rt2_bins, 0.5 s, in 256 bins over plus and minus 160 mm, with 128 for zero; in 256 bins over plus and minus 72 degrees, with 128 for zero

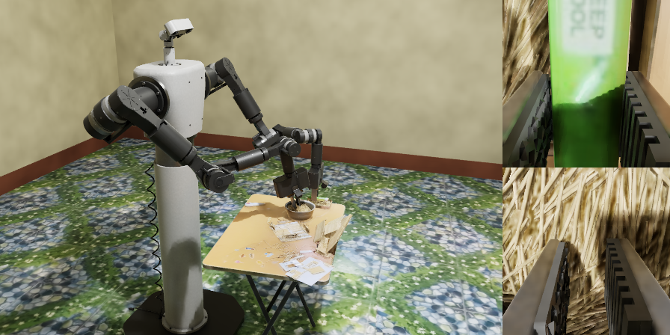R 492 115 61, 17 18 -97, -68 -69 -24, 14. L 539 257 42, 0 0 -100, 3 -100 0, 22. Camera 938 -1681 895, -32 88 -34, 94 34 0

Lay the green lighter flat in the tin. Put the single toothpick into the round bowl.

0 128 128 128 128 128 128 217 130 128 119 128 128 129 137
